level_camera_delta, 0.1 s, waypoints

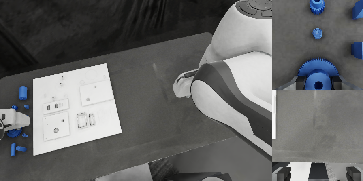R 198 474 228, 2 100 -3, 96 -1 29, 77. L -553 766 177, 0 100 0, 97 0 25, 33. Camera 790, -1 90 43, 100 1 0

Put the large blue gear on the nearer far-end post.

R500500500500500500501 L508469506499500499495
